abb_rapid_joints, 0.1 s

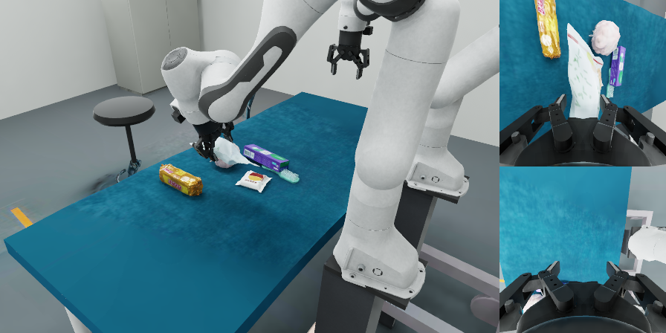R joints 0 -42 0 -154 0 111 46, 320 -250 305, -2 -1 -100, -100 0 2, 85. L joints 16 -6 -1 -141 -32 124 -4, 442 285 199, 2 -45 -89, -7 -89 45, 60. Camera -198 980 712, 52 -68 -52, -79 -61 0
T_ROB_R: MoveAbsJ [0.1,-42.0,0.2,-154.4,-0.4,111.5,45.5], vmax, fine, tool0;
T_ROB_R: g_MoveTo 84.9;
T_ROB_L: MoveAbsJ [16.4,-5.6,-0.7,-141.0,-32.1,124.4,-4.4], vmax, fine, tool0;
T_ROB_L: g_MoveTo 59.8;

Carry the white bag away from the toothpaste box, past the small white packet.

T_ROB_L: MoveAbsJ [19.1,-2.3,2.4,-137.4,-31.6,120.4,0.1], vmax, fine, tool0;
T_ROB_L: g_MoveTo 59.9;
